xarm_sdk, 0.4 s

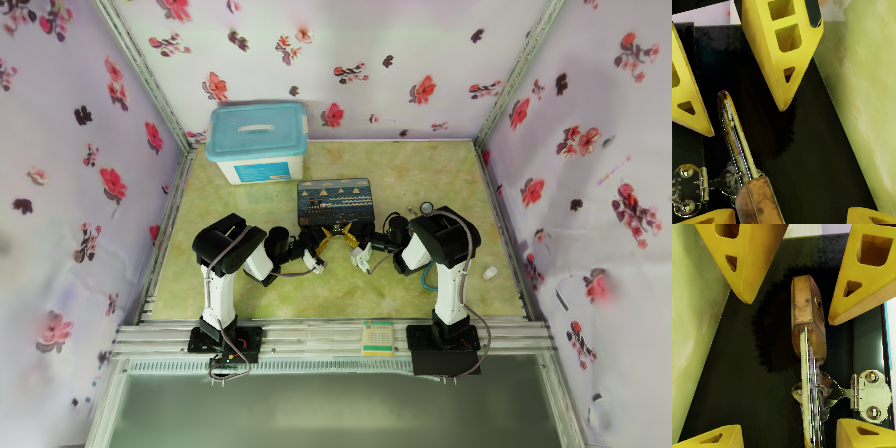R 315 -41 53, 37 90 -22, 14 18 97, 29. L 303 23 46, 48 -84 -26, -15 22 -96, 35. Camera -165 -3 950, 50 -1 -87, -1 -100 0
right.set_servo_cartesian([314.7, -41.3, 52.5, 102.6, -3.4, 156.7])
right.set_gripper_position(263)
left.set_servo_cartesian([302.8, 23.2, 45.8, -105.2, -1.1, -150.0])
left.set_gripper_position(318)

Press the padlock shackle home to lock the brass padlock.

right.set_servo_cartesian([308.5, -36.1, 60.2, 101.2, -2.4, 159.0])
right.set_gripper_position(271)
left.set_servo_cartesian([298.1, 21.0, 56.0, -103.3, -0.7, -151.1])
left.set_gripper_position(323)
